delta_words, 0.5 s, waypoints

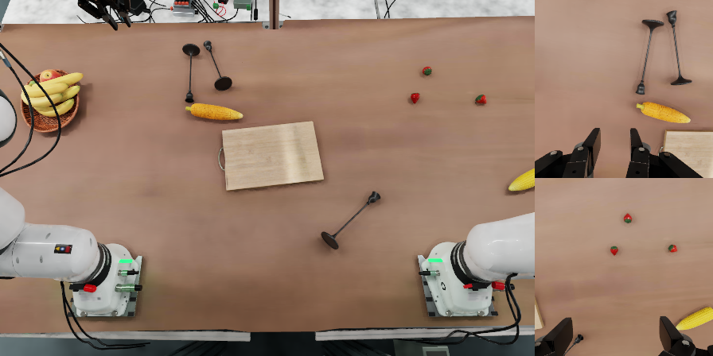R 565 545 654, 0 100 -4, 100 0 -6, 89. L -420 663 723, 12 99 -3, 98 -11 17, 34. Camera 1030, -2 93 36, 100 2 0

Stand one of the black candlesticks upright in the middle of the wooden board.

L right 102 down 166 away 83 tipnear 1 ccw 7 tipright 13 close 1
